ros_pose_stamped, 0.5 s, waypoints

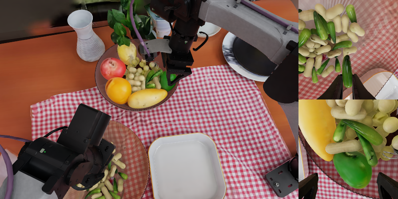R 397 -182 141, -14 31 -94, 91 -34 -25, 69. L 262 82 126, 14 -18 -97, 51 -83 23, 11. Camera 117 25 698, 38 -19 -91, -45 -89 0
right_pose: {position: {x: 0.3973, y: -0.1823, z: 0.1411}, orientation: {x: -0.818, y: -0.548, z: -0.029, w: 0.173}}
right_gripper: {position: 0.0691}
left_pose: {position: {x: 0.2621, y: 0.0822, z: 0.1263}, orientation: {x: 0.956, y: 0.272, z: 0.043, w: 0.107}}
left_gripper: {position: 0.0107}

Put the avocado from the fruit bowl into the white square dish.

right_pose: {position: {x: 0.3976, y: -0.1823, z: 0.1381}, orientation: {x: -0.819, y: -0.546, z: -0.026, w: 0.174}}
right_gripper: {position: 0.0684}
left_pose: {position: {x: 0.2610, y: 0.0836, z: 0.1397}, orientation: {x: 0.954, y: 0.271, z: 0.051, w: 0.118}}
left_gripper: {position: 0.0050}
